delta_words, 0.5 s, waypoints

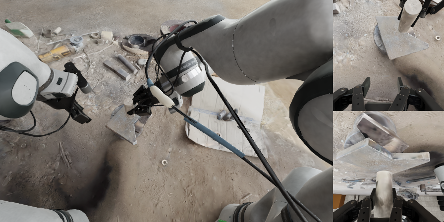R -121 563 407, -80 59 -15, 19 1 -98, 37. L -279 531 350, 18 97 16, 64 0 -76, 62. Camera 769, 4 81 58, 100 -5 0

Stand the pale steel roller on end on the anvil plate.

R left 20 down 25 tipnear 1 tipleft 1 close 37
